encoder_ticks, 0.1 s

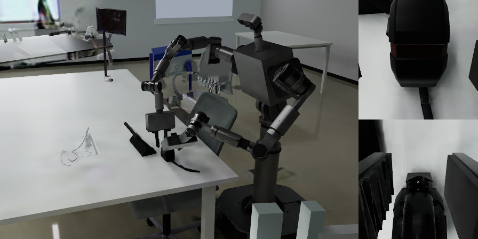R joints 21 90 -40 -36 139 58 132, 468 -52 49, -1 12 -99, -100 -6 0, 33. L joints 31 78 -69 -77 -67 66 45, 462 78 76, 5 -79 -61, -100 -6 0, 72. Camera 1007 1673 840, -32 -88 -34, -94 34 0
2291,3070,1592,1644,3628,2709,3555,33,2398,2931,1259,1172,1281,2801,2557,72

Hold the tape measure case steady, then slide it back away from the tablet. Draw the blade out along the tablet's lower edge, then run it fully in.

2286,3075,1592,1647,3626,2706,3558,33,2398,2943,1264,1192,1283,2789,2567,70
